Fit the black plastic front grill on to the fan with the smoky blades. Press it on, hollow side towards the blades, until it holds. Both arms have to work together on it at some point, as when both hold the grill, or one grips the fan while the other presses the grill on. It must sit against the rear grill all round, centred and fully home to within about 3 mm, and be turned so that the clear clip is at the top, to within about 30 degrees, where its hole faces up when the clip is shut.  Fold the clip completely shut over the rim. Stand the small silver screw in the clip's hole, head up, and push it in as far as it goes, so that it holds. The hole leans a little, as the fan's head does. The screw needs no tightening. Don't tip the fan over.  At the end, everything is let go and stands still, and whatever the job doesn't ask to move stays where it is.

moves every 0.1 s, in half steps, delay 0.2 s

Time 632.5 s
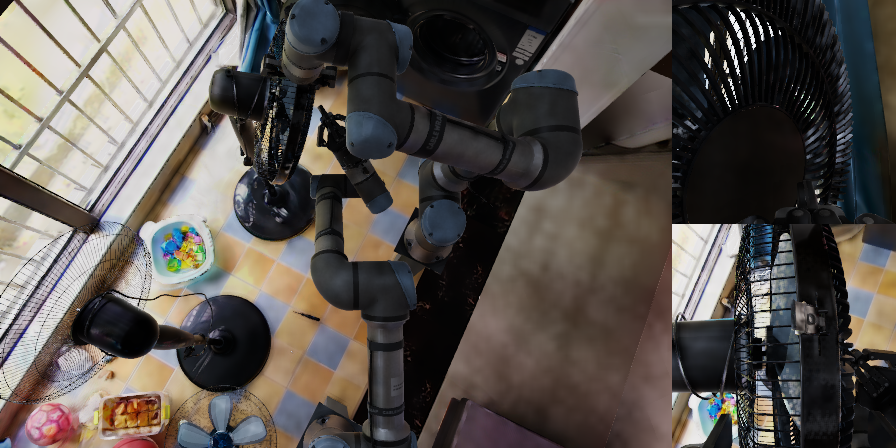C575 R476711386484594530598520492088 L486765403447456572581499559000

R511462510490496507500 L529514500
R510464513490496507500 L529512500
R507472510493496503500 L522510501
R506476513493496503500 L520510500
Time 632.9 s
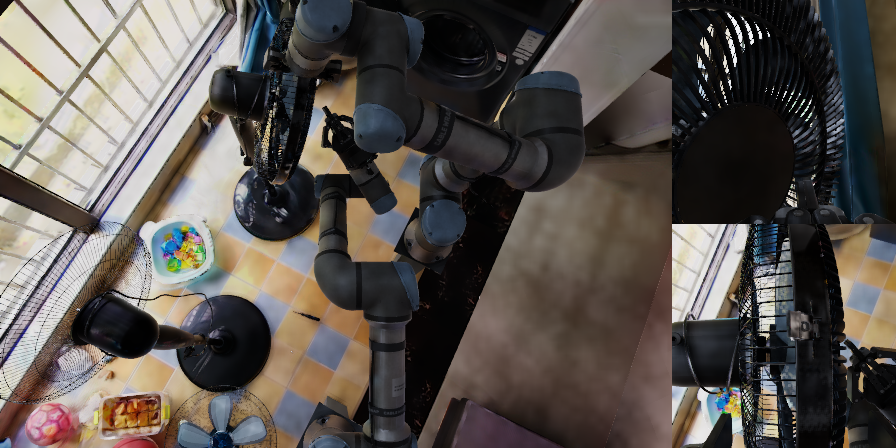C575 R477707387480594527597523493088 L489766403447456572581499559000

R507480514492496502500 L516508501
R505482515492496502500 L516508501
R506484517492498502500 L514508502
R505486515492498502500 L513508500
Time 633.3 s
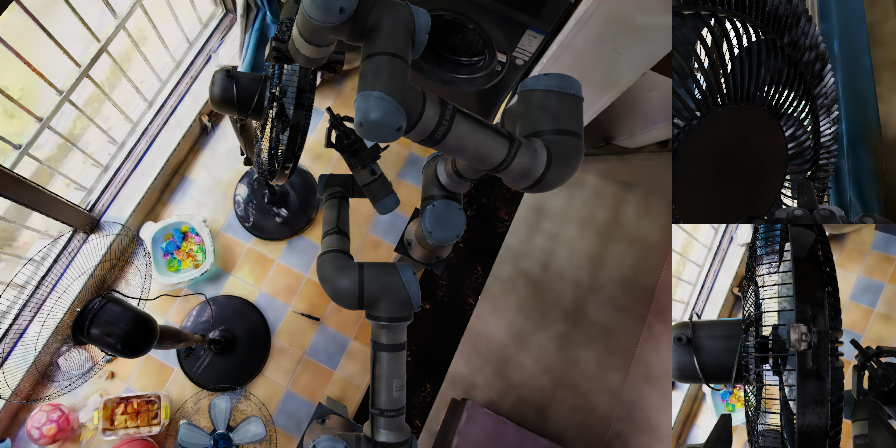C575 R478704388478595523597524493088 L491766403447456572581499559000

R505488515492498502500 L512508501
R504488514492498502500 L512508501
R504490514494498501500 L512508501
R503490512494498501500 L510508502
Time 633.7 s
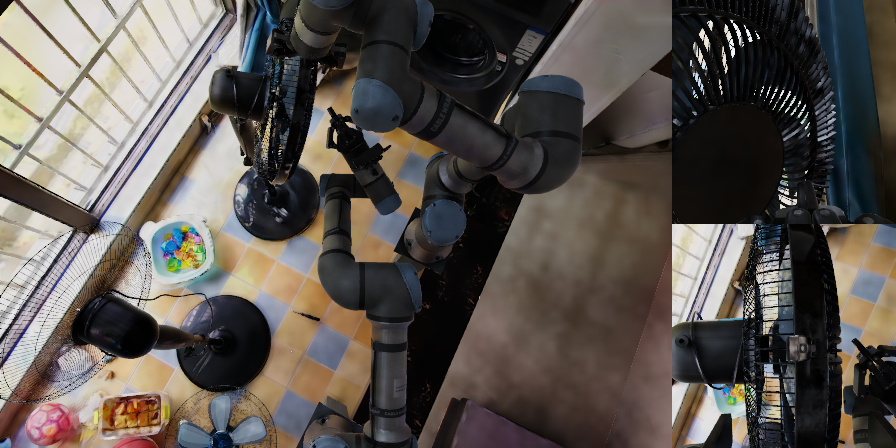C575 R479702390478595520597524493088 L492766403447456572581499559000

R502490510496498500500 L510506502
R502492510496498500500 L509506500
R502492508 L509506500
R502494508496498500500 L509506500
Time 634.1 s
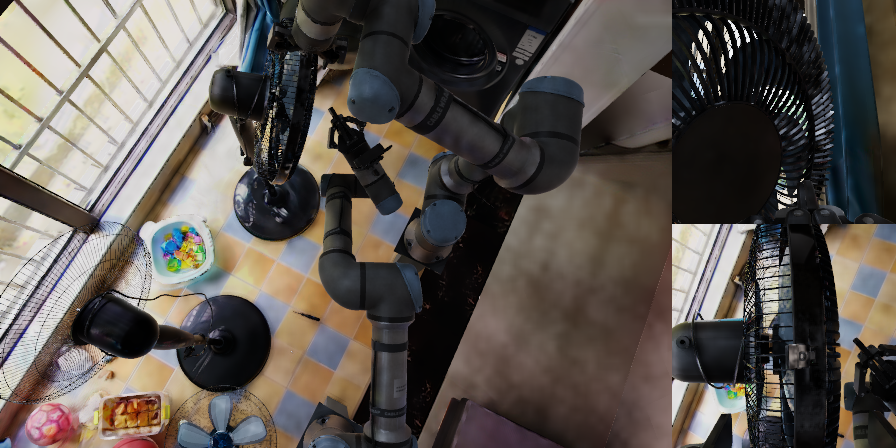C575 R479701391477596517597524493088 L493767403447456572581499559000

R502494508 L507506501
R503494507 L507506501
R503494505496498500500 L507506501
R503494505 L505504502
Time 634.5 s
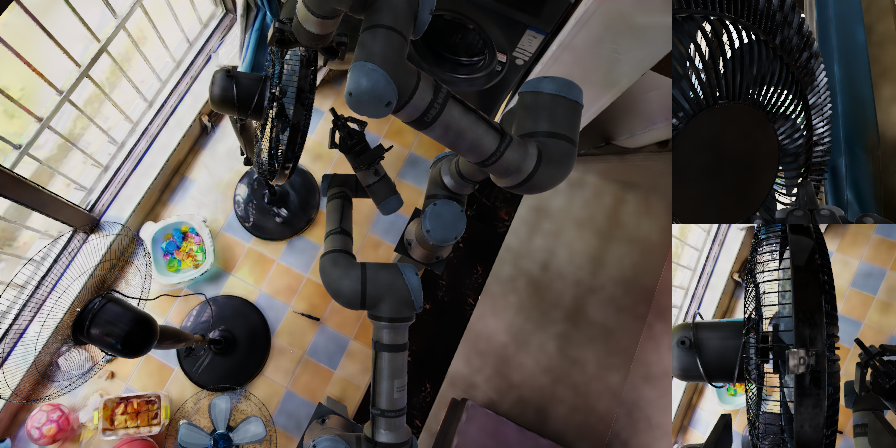C575 R479700392477596516597524494088 L493767403447456572581499559000

R503494505 L504504500
R501494506496498500500
R501494506 L502500499
R501494506 L502500499
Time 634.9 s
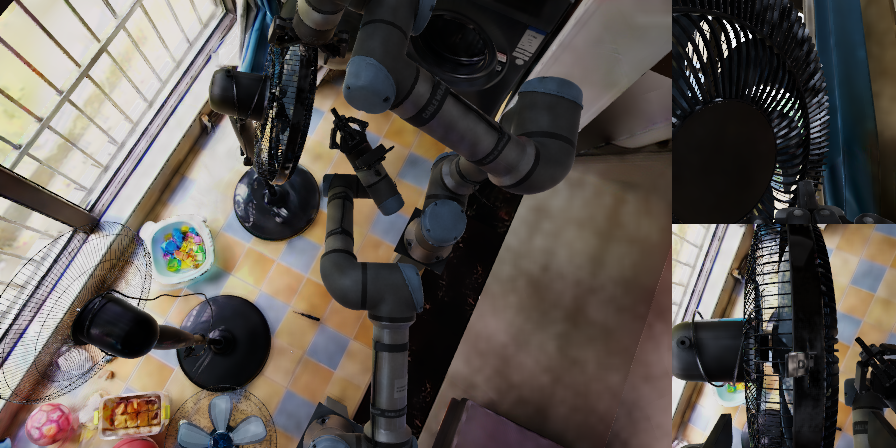C575 R480700393477596514597524494088 L494768403447456573581500559000

R501494506
R503494505
R502496504
hold
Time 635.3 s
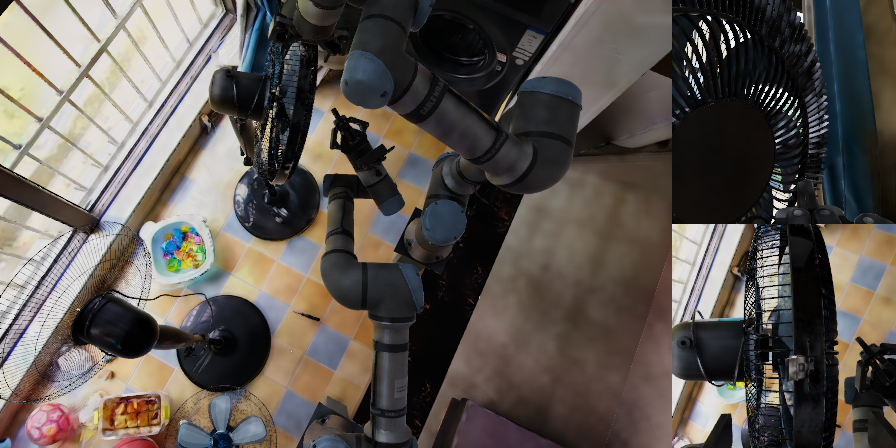C575 R480699394477597513597524494088 L495768403447456573581500559000

hold
hold
hold
R501498506496500500460
R502498513494498501460
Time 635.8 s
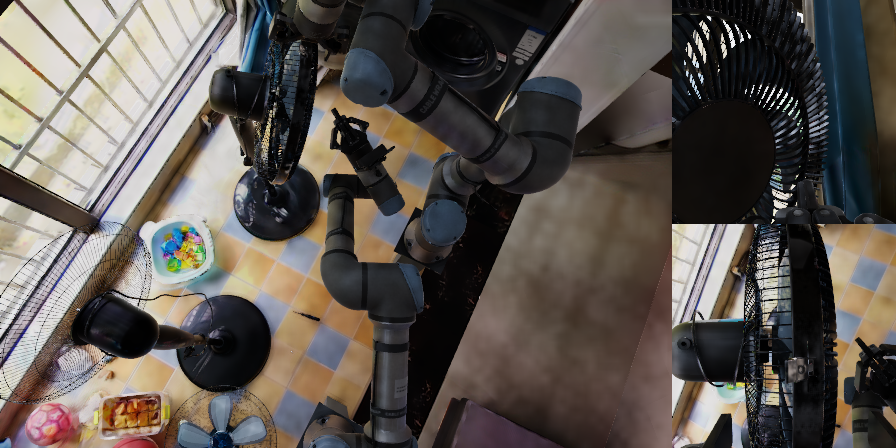C575 R480699394477597513597524494088 L495768403447456573581500559000

R502498519491498500460
R502498523489498501490
R503498525489498501460
R502498528489498501460
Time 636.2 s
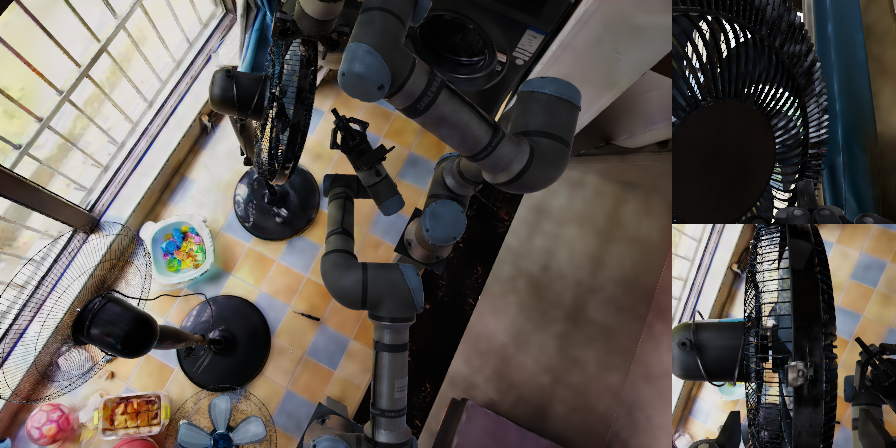C575 R480699395477597510597524494071 L495768403447456573581500559000

R502496528489496501460
R502496528489496501460
R500502524492496502460
R499506522492498502470
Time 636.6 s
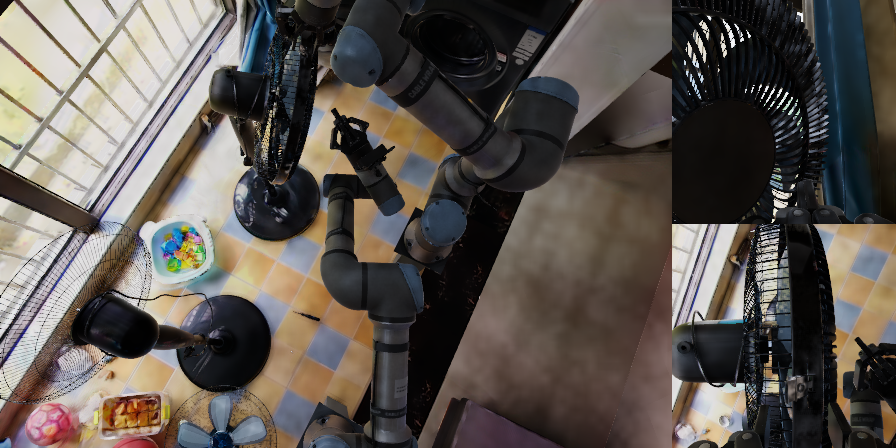C575 R481698399477597506597524494036 L495768403447456573581500559000

R497512517494498501484
R494516512496500500491
R494516505498500501495
R493518503
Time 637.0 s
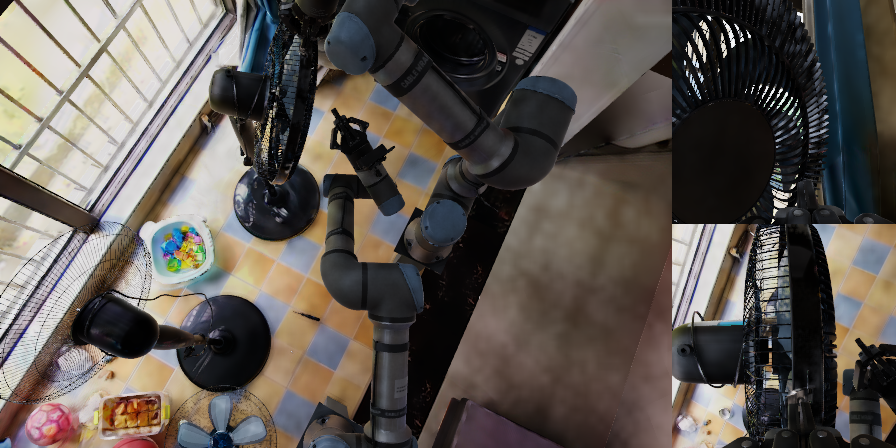C575 R481699401476597502597524495003 L495768403447456573581500559000

R494516501
R494514501
R496512500
R496512500
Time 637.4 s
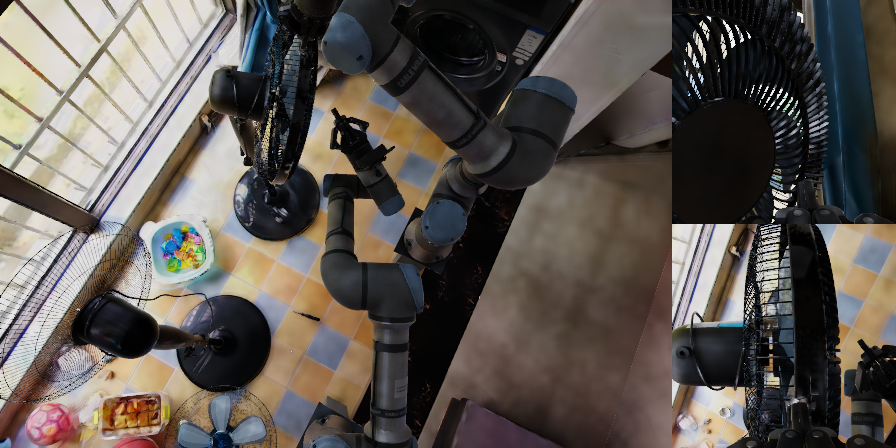C575 R480701402476597501597524494000 L495768403447456573581500559000

R495512498
R495512498
R495510498
R496510500
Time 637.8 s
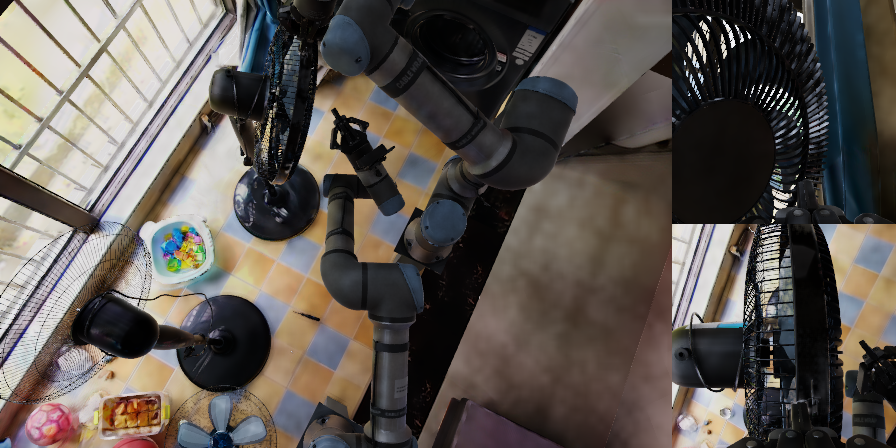C575 R479702402476597501597524494000 L495768403447456573581500559000

R496510500
R496510500
R496508500
R497508499
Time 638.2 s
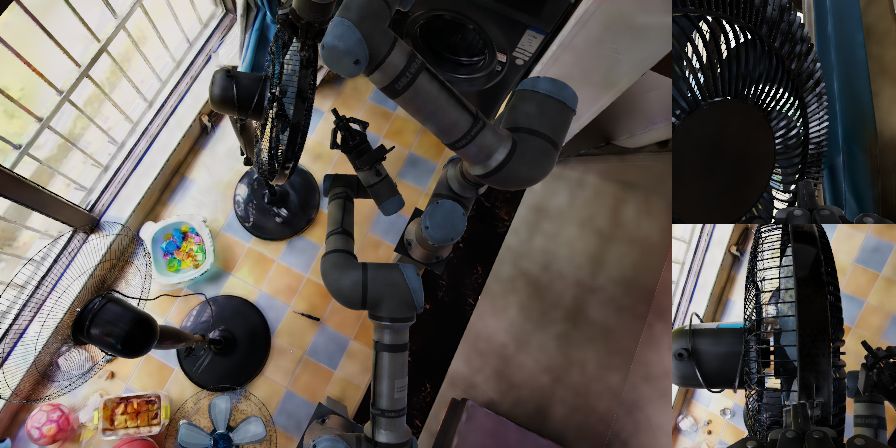C575 R479703402476597501597524494000 L495768403447456573581500559000

R497508499
R497508499
R496508500
R496508500
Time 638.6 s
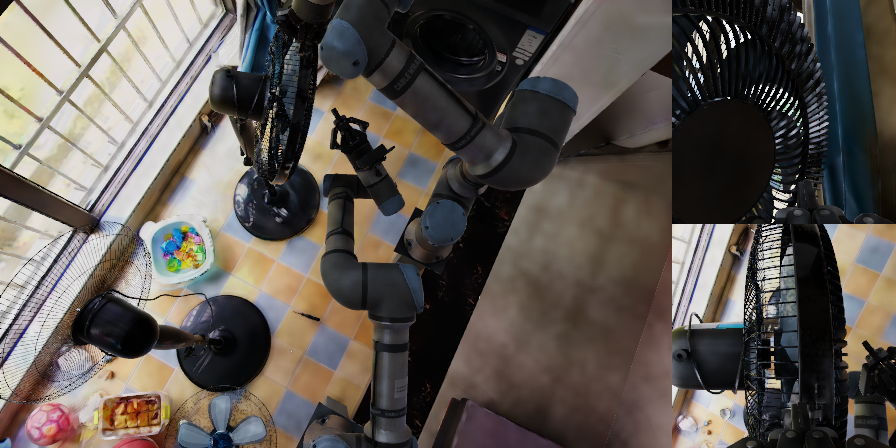C575 R478704402476597501597524494000 L495768403447456573581500559000

R496508500
R497506499
R497504499
hold
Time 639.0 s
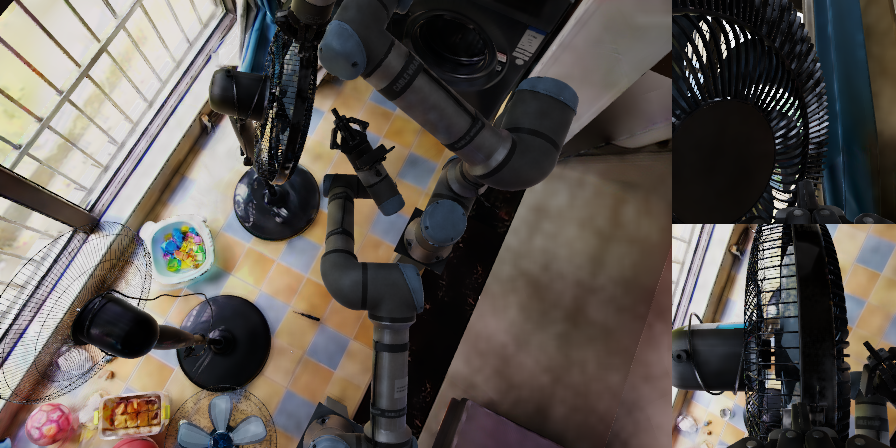C575 R478705402476597501597524494000 L495768403447456573581500559000

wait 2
R499504498
R499506498
R499508498
R498508501
R498506501
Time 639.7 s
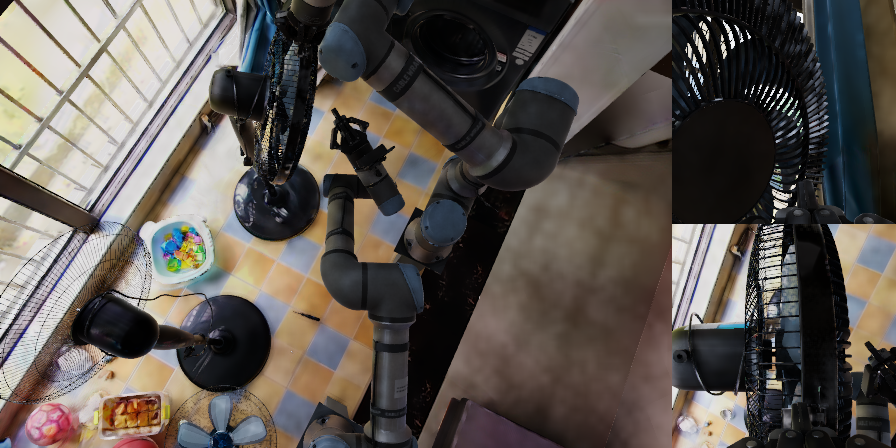C575 R478705402476597502597524494000 L495768403447456573581500559000

hold
hold
hold
hold
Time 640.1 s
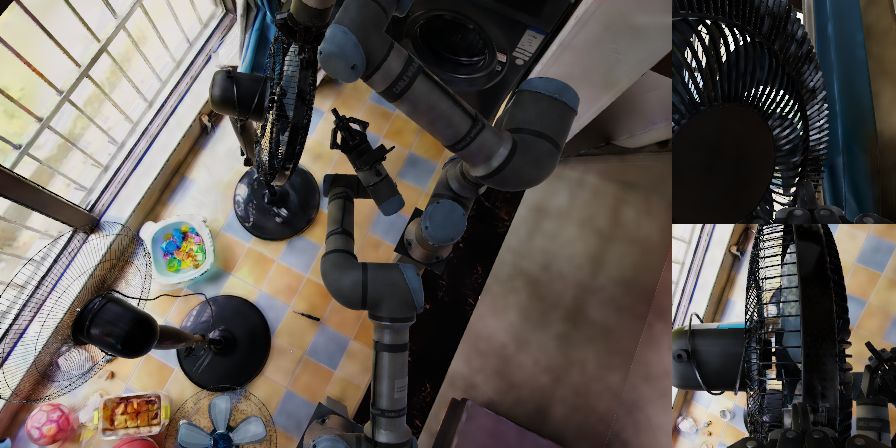C575 R478706402476597502597524494000 L495768403447456573581500559000

R504488500
R506476499
R511466499
R513456500
R513452500
R515452499
R515450499
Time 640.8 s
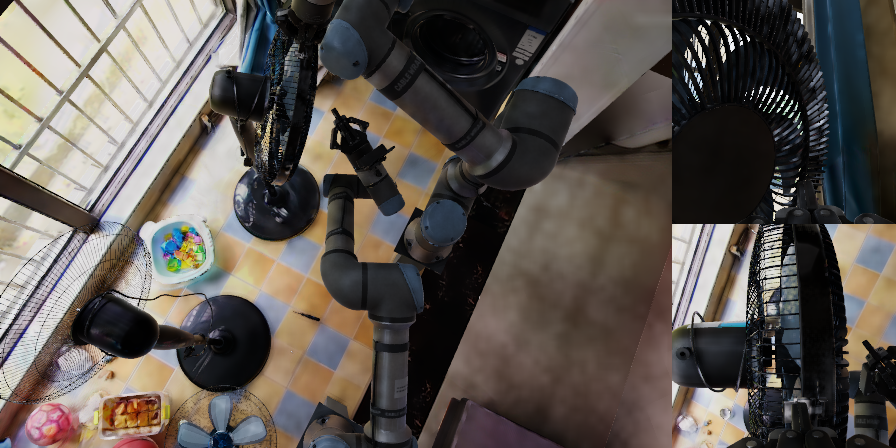C575 R478703402476597502597524494000 L495768403447456573581500559000

R513458500
R509470500
R507480501
R503488501
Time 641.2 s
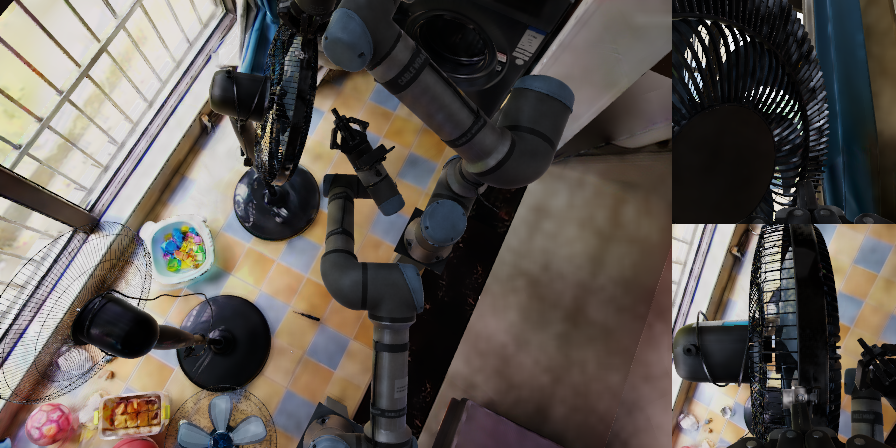C575 R480698402476597502597524494000 L495768403447456573581500559000

R503492501
R501496502
hold
hold
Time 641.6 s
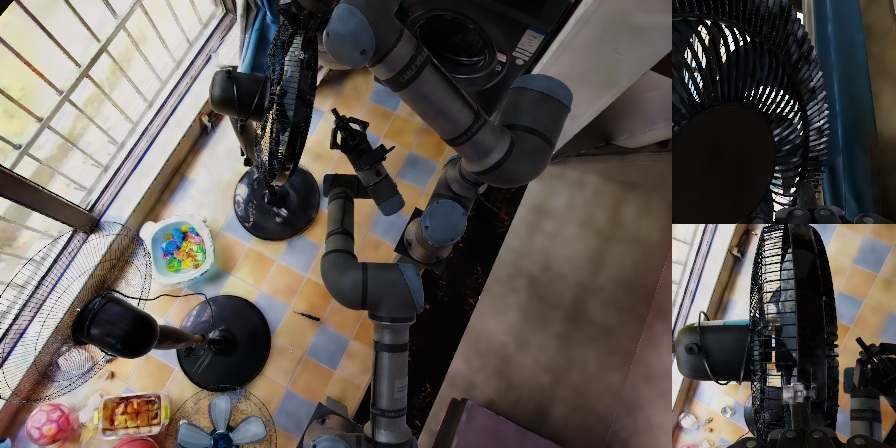C575 R480696402476597502597524494000 L495768403447456573581500559000

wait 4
R503504496497498499500
R510512489489496496500
R521526475475494494500
R531536459458492491500
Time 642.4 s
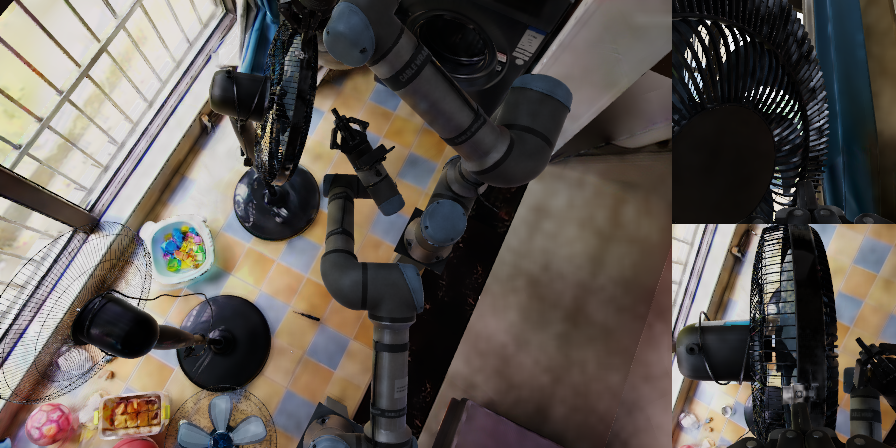C575 R481696402476597501597524494000 L495768403447456573581500559000

R542540443440490491500
R546536429424490494500
R546522423412494502500
R537500425403500510500
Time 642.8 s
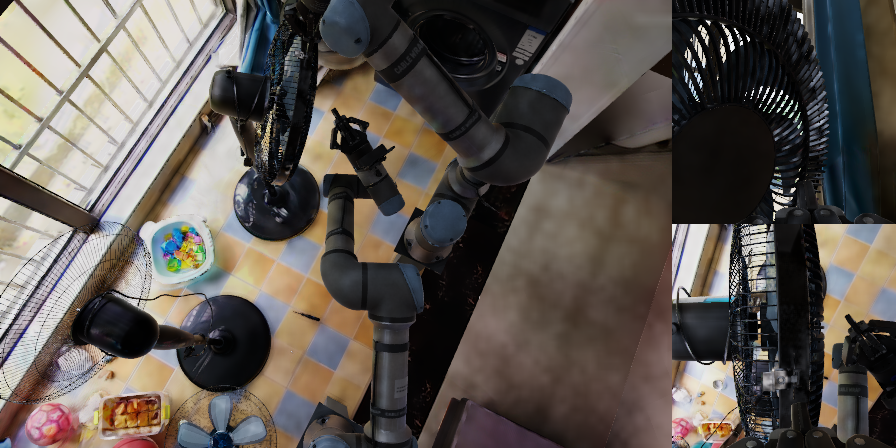C575 R484700397480597486598520494000 L495768403447456573581500559000

R525476435398510519500
R510452455398520528500
R494432483401530534500
R483418510408538539500
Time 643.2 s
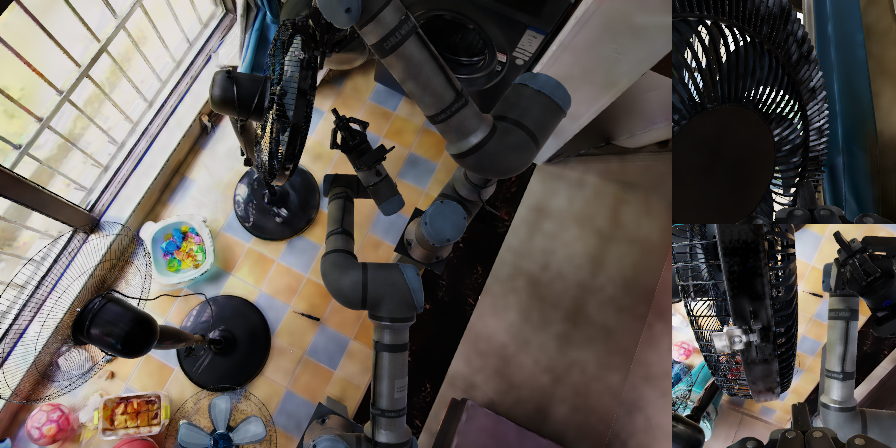C575 R489701388478584450598518488000 L495768403447456573581500559000

R476416538419544540500
R474420557432546539500
R474432563446544532500
R482448555463534524500
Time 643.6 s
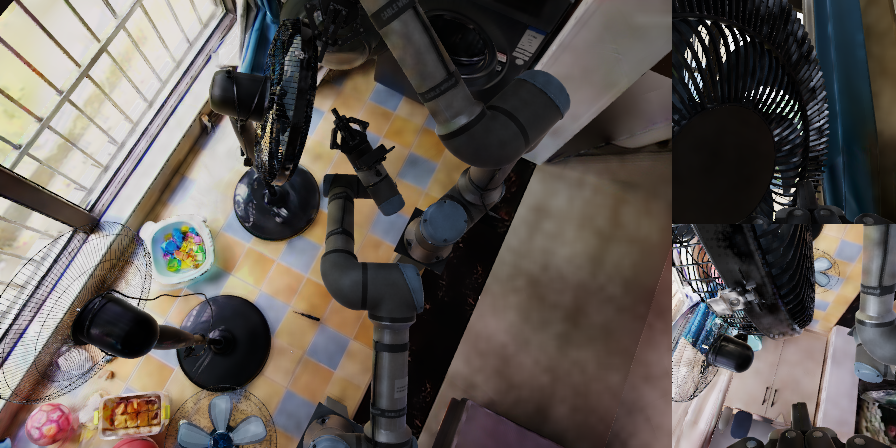C575 R488693387459554426591524467000 L495768403447456573581500559000

R488466541476524516500
R492482526486514509500
R495490513494508505500
R498496505
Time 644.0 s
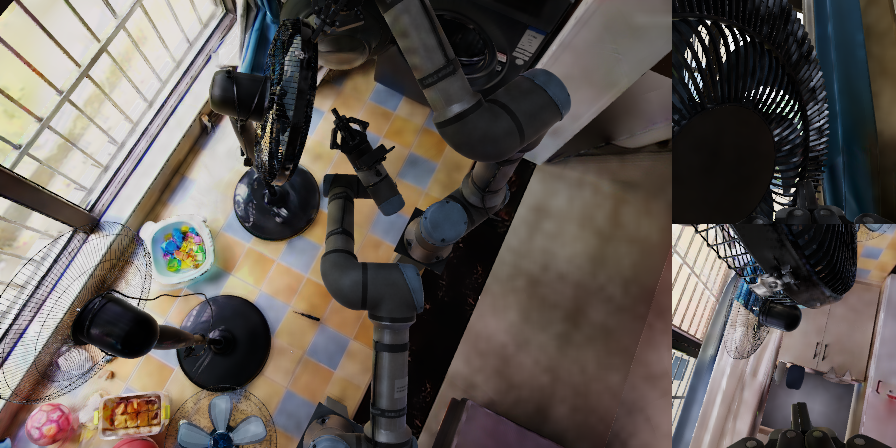C575 R486686394443535426582526449000 L495768403447456573581500559000

hold
hold
hold
hold
